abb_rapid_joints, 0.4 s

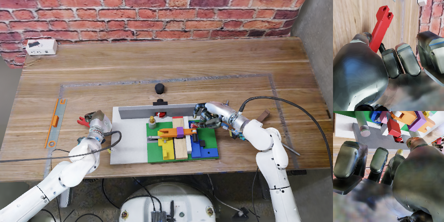R joints -65 -25 4 -118 -22 3 42, 486 -115 157, -2 86 -51, -100 -4 -3, 16, tips 43 -147 237, 44 -171 236, 32 -140 150, 53 -143 142, 67 -149 120. L joints 57 67 31 -126 87 6 -39, 516 304 75, 35 53 -77, 89 -45 9, 19, tips -4 152 235, -6 185 236, 4 149 142, 22 154 132, 41 162 118. Camera 0 22 1123, 48 -2 -88, -5 -100 0
T_ROB_R: MoveAbsJ [-65.5,-25.4,4.2,-117.7,-21.8,2.5,41.9], vmax, fine, tool0;
T_ROB_R: g_MoveTo 16.3;
T_ROB_R: Set_thumb [42.7,-146.8,236.9];
T_ROB_R: Set_index [43.9,-170.9,236.4];
T_ROB_R: Set_middle [31.6,-140.3,150.0];
T_ROB_R: Set_ring [53.2,-143.4,142.3];
T_ROB_R: Set_little [67.0,-149.2,119.7];
T_ROB_L: MoveAbsJ [57.3,67.4,31.1,-125.9,87.0,6.3,-39.2], vmax, fine, tool0;
T_ROB_L: g_MoveTo 19.1;
T_ROB_L: Set_thumb [-4.4,152.0,235.0];
T_ROB_L: Set_index [-6.0,184.9,235.6];
T_ROB_L: Set_middle [4.1,149.1,142.0];
T_ROB_L: Set_ring [22.1,153.6,132.4];
T_ROB_L: Set_little [40.8,162.1,118.0];

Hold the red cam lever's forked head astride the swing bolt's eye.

T_ROB_R: g_MoveTo 18.5;
T_ROB_R: Set_thumb [42.8,-147.4,236.6];
T_ROB_R: Set_index [44.0,-170.1,236.0];
T_ROB_L: MoveAbsJ [61.8,65.7,31.3,-125.0,90.2,10.3,-39.3], vmax, fine, tool0;
T_ROB_L: g_MoveTo 0.0;
T_ROB_L: Set_thumb [-4.7,151.3,235.4];
T_ROB_L: Set_index [-5.8,184.4,235.4];
T_ROB_L: Set_ring [22.1,153.5,132.5];
